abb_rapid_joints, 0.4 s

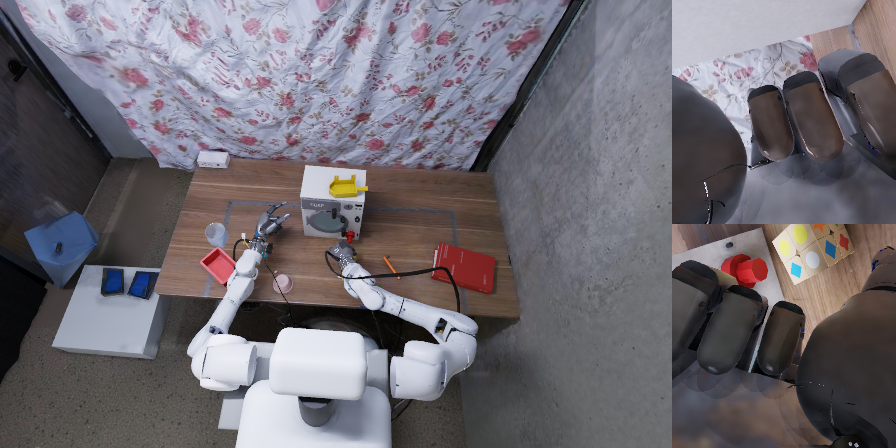R joints -25 -46 -72 -125 -81 -24 53, 490 -38 80, 34 -39 -86, -89 -44 -15, 73, tips -73 -121 233, -74 -210 232, -25 -141 141, -5 -144 132, 11 -151 128. L joints 51 32 20 -77 -38 -16 0, 645 200 168, 38 -91 14, 81 26 -53, 94, tips -83 112 215, -90 225 218, -35 149 125, -21 153 116, -2 162 108. Camera -126 -21 1383, 52 2 -86, 7 -100 2
T_ROB_R: MoveAbsJ [-24.7,-45.9,-71.9,-124.9,-80.7,-24.0,52.8], vmax, fine, tool0;
T_ROB_R: g_MoveTo 73.2;
T_ROB_R: Set_thumb [-72.9,-121.1,233.3];
T_ROB_R: Set_index [-73.8,-210.3,231.9];
T_ROB_R: Set_middle [-24.7,-141.5,141.1];
T_ROB_R: Set_ring [-5.1,-143.5,131.5];
T_ROB_R: Set_little [10.8,-151.3,128.2];
T_ROB_L: MoveAbsJ [50.8,31.5,20.2,-77.0,-37.5,-15.6,0.2], vmax, fine, tool0;
T_ROB_L: g_MoveTo 94.0;
T_ROB_L: Set_thumb [-83.0,111.7,214.7];
T_ROB_L: Set_index [-90.3,224.6,217.5];
T_ROB_L: Set_middle [-34.9,149.2,125.4];
T_ROB_L: Set_ring [-21.5,153.5,116.2];
T_ROB_L: Set_little [-2.5,162.2,108.3];

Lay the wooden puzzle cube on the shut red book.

T_ROB_R: MoveAbsJ [-24.3,-43.4,-70.7,-116.8,-79.1,-24.9,49.4], vmax, fine, tool0;
T_ROB_R: g_MoveTo 72.0;
